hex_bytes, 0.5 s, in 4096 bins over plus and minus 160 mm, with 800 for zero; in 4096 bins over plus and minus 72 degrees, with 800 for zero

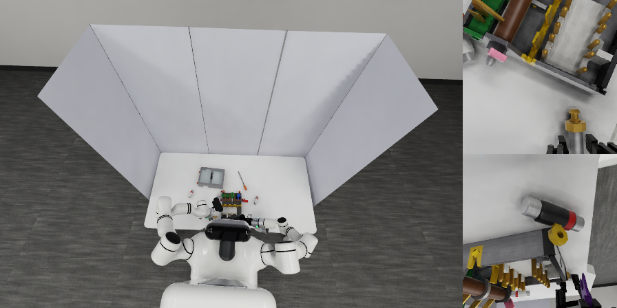R 40 1417 303, -86 49 17, -22 -5 -97, 8. L -119 1479 332, 9 100 4, 44 0 -90, 30. Camera 1504, 1 87 50, 100 -1 0

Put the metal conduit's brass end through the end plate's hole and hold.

800800800800800800FFF8008038508038037F0E64
